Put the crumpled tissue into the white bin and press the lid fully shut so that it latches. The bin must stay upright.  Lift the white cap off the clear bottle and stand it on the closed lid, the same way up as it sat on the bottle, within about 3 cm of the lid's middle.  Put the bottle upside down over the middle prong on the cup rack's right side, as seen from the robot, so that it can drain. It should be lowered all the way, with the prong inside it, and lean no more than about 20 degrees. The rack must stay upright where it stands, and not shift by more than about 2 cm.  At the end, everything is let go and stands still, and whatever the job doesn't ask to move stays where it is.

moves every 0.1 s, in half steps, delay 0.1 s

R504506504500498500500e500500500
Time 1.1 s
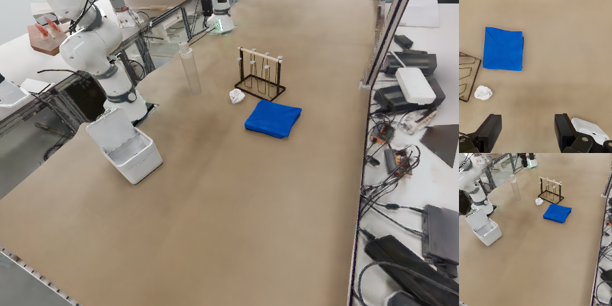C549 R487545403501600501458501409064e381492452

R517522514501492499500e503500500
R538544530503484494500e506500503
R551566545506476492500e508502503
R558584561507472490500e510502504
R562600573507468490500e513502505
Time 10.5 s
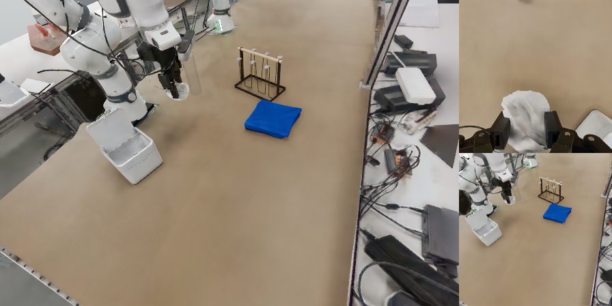C549 R439606415498599510480509403039e343494462

R447494451500512506490
R446498452500514506490
R447500451501514507490
R449500449500514508490
R450502448500514508490
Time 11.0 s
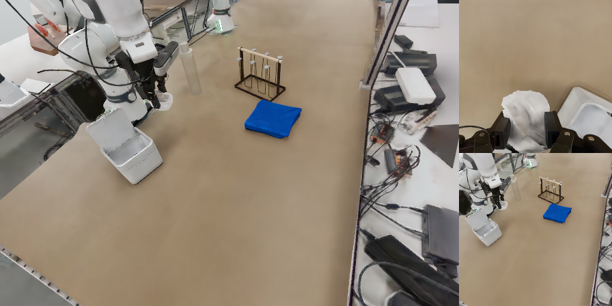C549 R426606402494599511467508406039e342494464

R452506449500516508490
R447510451501516507490
R450510451500516508490
R449512449500516508490
R450516451500518508490
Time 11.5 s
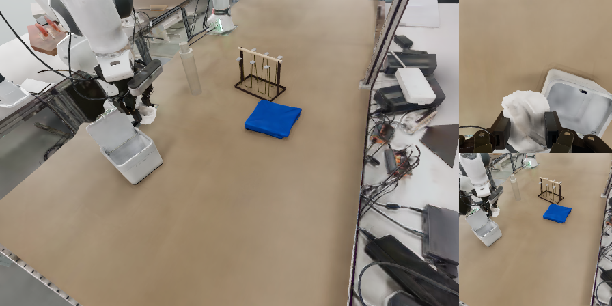C549 R413609389489599512452506412039e347493463

R451518452500518508490
R472512471500510506490
R479512476500510506490
R476514475500514506490
R471516470501514507490
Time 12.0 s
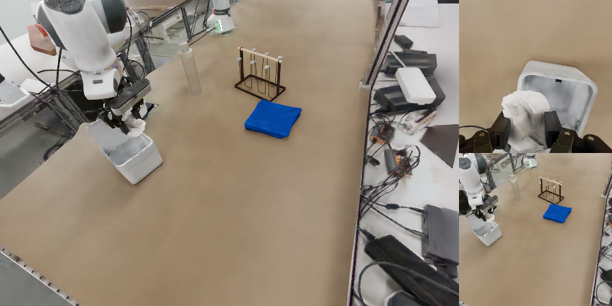C549 R405612382486598514442504419039e351492459

R481510480500508506490
R489508486498508504490
R486508488498510504490
R485510487501508504490
R488508487501506504490
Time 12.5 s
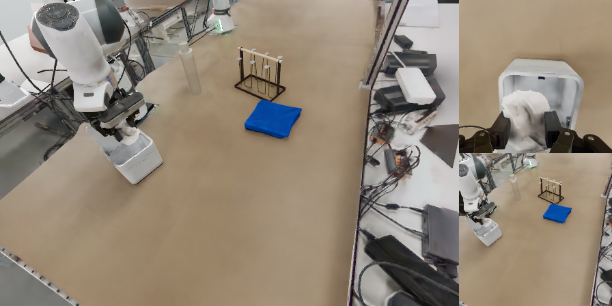C549 R400615377483597516434501425039e356491456

R490506490500506503490
R490506493500506503490
R490508490500508503490
R493508490500506503490
R497502494
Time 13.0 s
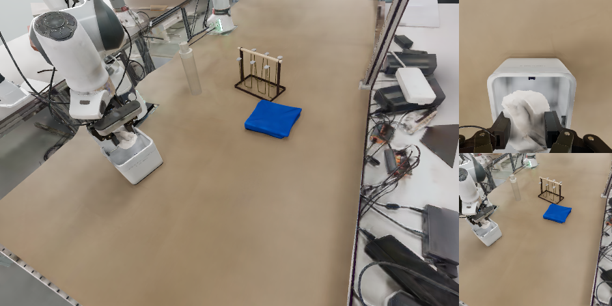C549 R398617375482597518430500429039e359491453

hold
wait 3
R494522506
R490546510
R487566510
R489566505
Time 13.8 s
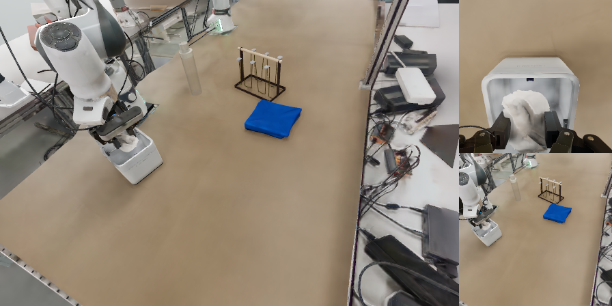C549 R396625377482597518430500429039e361491451

R493536501
R494534500
R496534498
R494546503
R499528499
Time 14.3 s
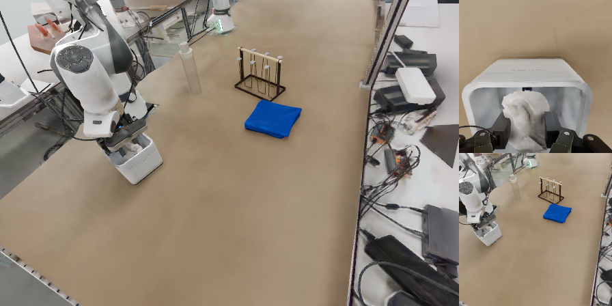C549 R395634377481597518430500429038e365491448

R500516500
R499516499
R497522500
R499520499
R500516500
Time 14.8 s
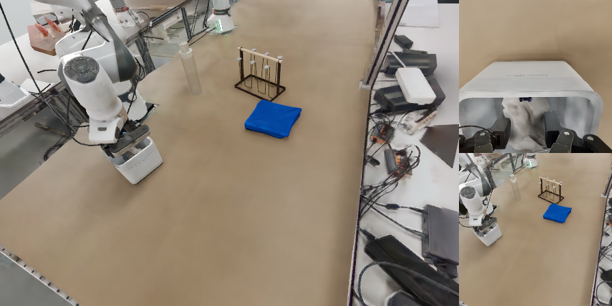C549 R394640378481597518430500429038e369492444

R499516501
R497518500
R499514499
R501506499500498500514
R501502499500498500510
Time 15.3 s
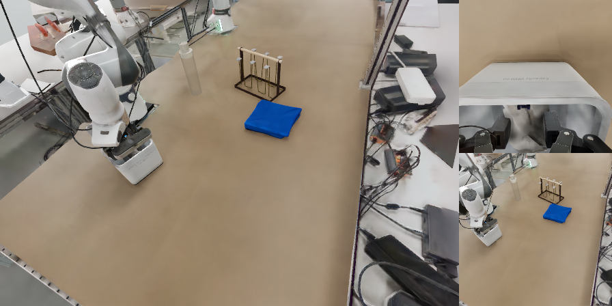C549 R394643378481597518430500428037e371492443

R501500499500500500512
R499502499500500500508
hold
hold
hold
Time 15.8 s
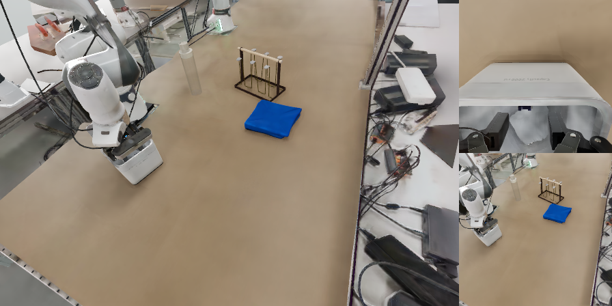C549 R394643378481597518430500428048e370492444

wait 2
R503470497
R504440496
R503400497500502500460
R500386500500502500460
R494382506499500501460
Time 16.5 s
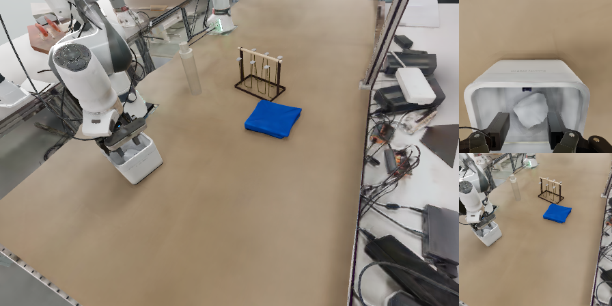C549 R396626377483597517430500428039e361491451

R490384510500500503461
R486388514500500503468
R484388512501500501474
R470414529501500501481
R454442544501500501488
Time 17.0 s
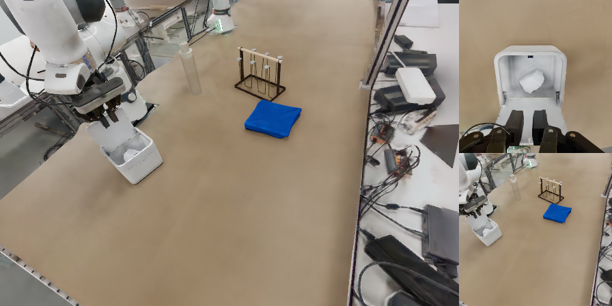C549 R393599379482597518430500428008e347493464

R445478553499500501495
R447494551
R451516547
R454528541
R476550521
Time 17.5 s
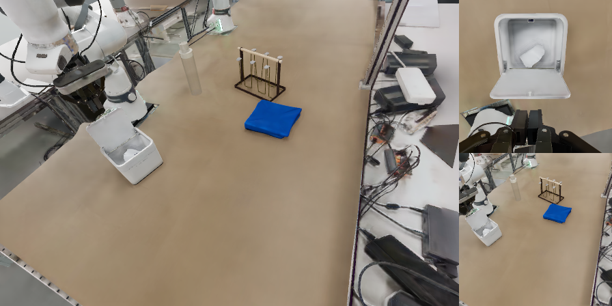C549 R379597393482597518430500428000e336498477

R496564501
R523544475
R541514456
R552498447
R551510452
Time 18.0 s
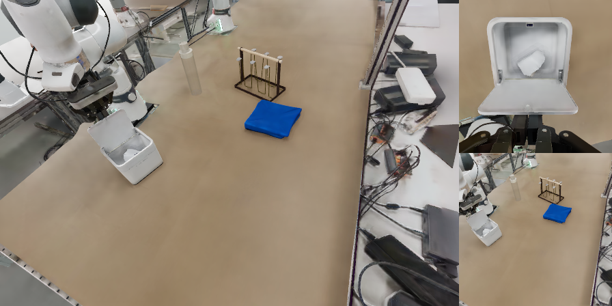C549 R386605386482597517431500428000e342495471

R545526457
R543532458
R539542463
R535548467
R519530482
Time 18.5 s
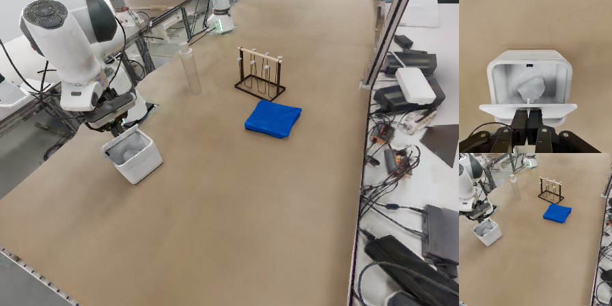C549 R396615376481597517430499428000e355491457

R512526489
R510528490
R512538489
R509528492
R506516494
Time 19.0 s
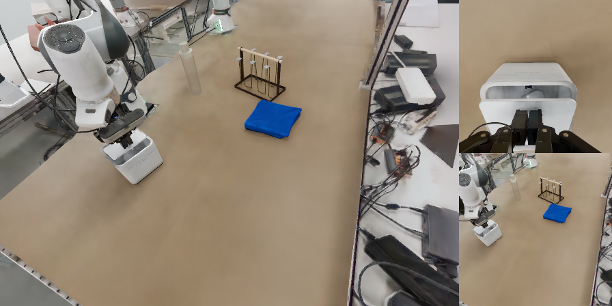C549 R399622373481597517430499428000e363491450

R503514497
R503520497
R504518499
R503510500
R501510501
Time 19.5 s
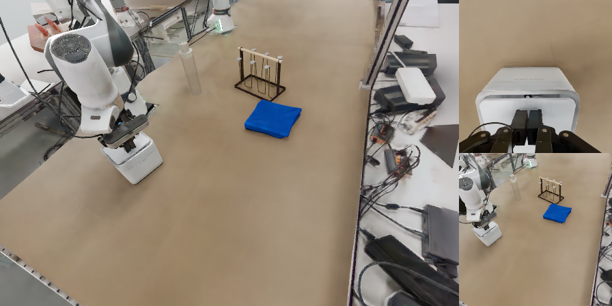C549 R400626373481597517430499428000e366491447

R501512501
R501516501
R501512501
R501506501
hold
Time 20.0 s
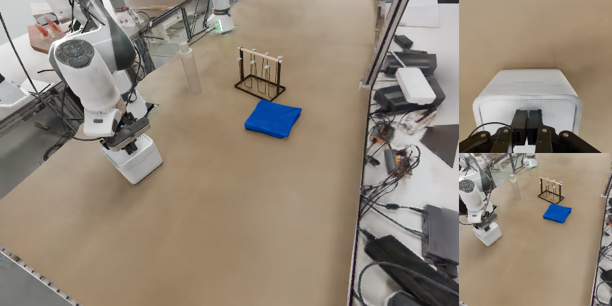C549 R400629372481597517430499428000e367491446

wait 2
R501504501
R501508501
R501506501
R500506500
R500506500
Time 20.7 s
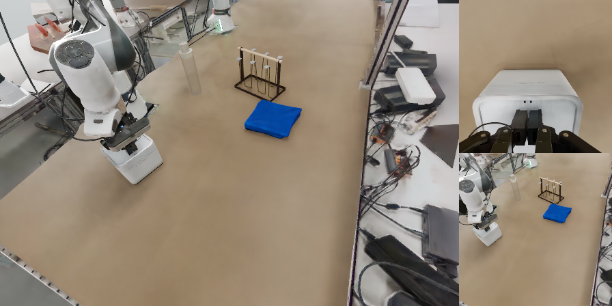C549 R400629372482597517430500428000e366491447

R501506501
R501506501
R500506500
R500506500
R501506501
R501506501
R501506501
R500506500
R500506500
R500506500
R503476506501500501540
R504444510501502501540
R512408533504504504540
R514398553507504507540
R525412573508504509540
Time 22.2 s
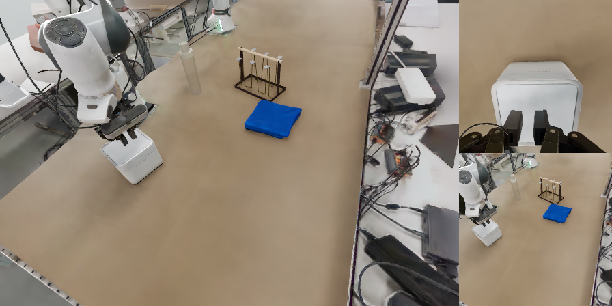C549 R403614379480596521429501430021e360491453

R529422577505504509540
R532432586507504507537
R533434590506504506530
R529452577504504504523
R523464564501502504517
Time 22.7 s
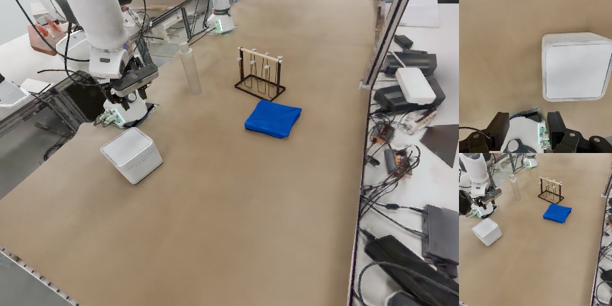C549 R412597401476593527427501432053e351492462

R512480541501502504511
R513478543
R519474551503502503500
R523470564503502503500
R523474561501504504500
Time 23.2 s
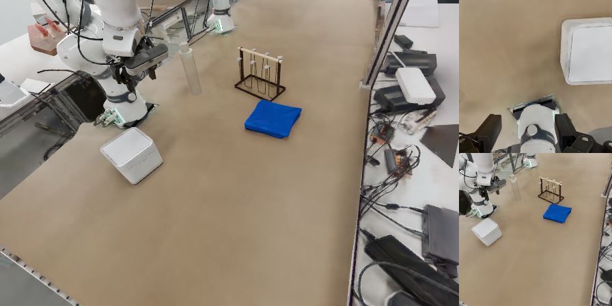C549 R418591415475592529426501432064e348493466

R521478560501504504500
R521478563501502504500
R521480563503502503500
R523482561503502503500
R523484561501502504500
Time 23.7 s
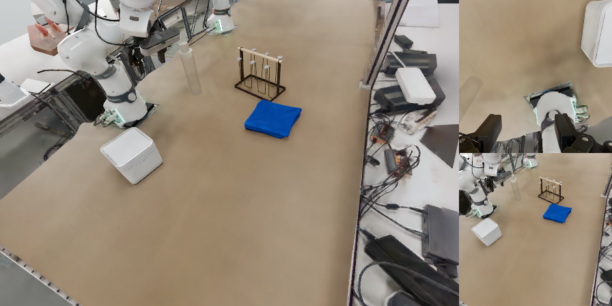C549 R424587431473591532425501434064e346493468

R524484563501502504500
R523486564501504504500
R521488560503504503500
R523492561501502504500
R524492563501502504500
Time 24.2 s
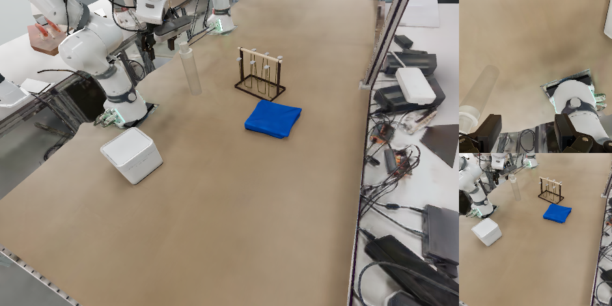C549 R431584448472589535424501435064e346493468

R526494564503502506500
R524496563504502504500
R524500563501502504500
R524500563501504504500
R527504563
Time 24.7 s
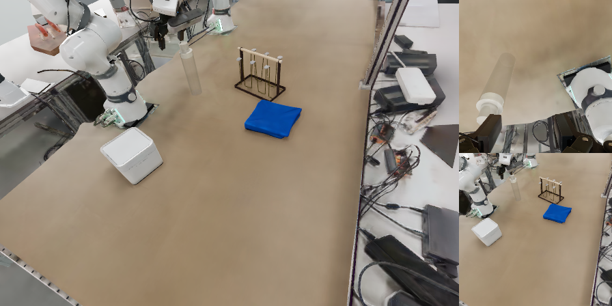C549 R438584466469587538423500436064e349492468

R527506560504504504500
R516504534
R514504529
R512502533501502501500
R513506543501502504500
